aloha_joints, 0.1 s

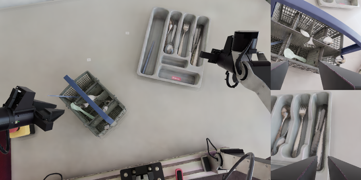R joints -8 88 58 -23 0 13, 390 -358 155, 58 -12 -80, -34 -94 -11, 15. L joints 8 83 73 -73 34 40, 277 225 218, 18 -53 -83, -61 -72 33, 43. Camera 147 -1 762, 26 -5 -96, -19 -98 0
[0.141, 1.451, 1.274, -1.276, 0.593, 0.696, 0.50, -0.144, 1.533, 1.018, -0.405, -0.001, 0.235, 0.17]

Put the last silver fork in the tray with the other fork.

[0.080, 1.556, 1.348, -1.327, 0.597, 0.783, 0.51, -0.203, 1.395, 0.971, -0.516, -0.098, 0.201, 0.19]
